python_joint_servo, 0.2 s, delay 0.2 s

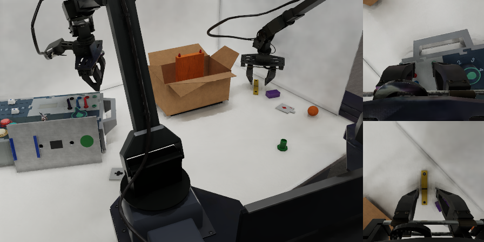R joints 5 35 4 -16 41 52, 493 -278 34, 20 -15 -97, -57 -82 1, 43. L joints 5 22 -1 -7 63 -59, 469 308 154, 10 -10 -99, -90 42 -13, 28. Camera -395 415 586, 76 -33 -56, -39 -92 0
right.servo_j([0.092, 0.608, 0.072, -0.282, 0.708, 0.905])
right.gripper.move(0.043)
left.servo_j([0.083, 0.385, -0.016, -0.123, 1.098, -1.026])
left.gripper.move(0.028)

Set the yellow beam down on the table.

right.servo_j([0.101, 0.608, 0.065, -0.291, 0.703, 0.918])
right.gripper.move(0.044)
left.servo_j([0.111, 0.423, -0.070, -0.049, 1.157, -1.158])
